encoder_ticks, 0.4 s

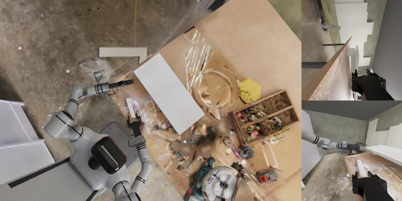R joints -18 125 -122 -81 -90 -43 72, 235 71 23, 38 86 -35, 91 -40 1, 48. L joints 14 -122 73 60 59 66 -144, 369 237 82, 88 -47 -8, 6 -5 100, 44. Camera 293 -31 1509, 6 7 -100, 75 -66 0
1843,3468,663,1124,1026,1554,2872,48,2206,660,2875,2726,2719,2804,407,44

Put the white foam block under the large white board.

1883,3431,615,1145,1112,1612,2845,48,2206,660,2875,2726,2719,2804,407,44
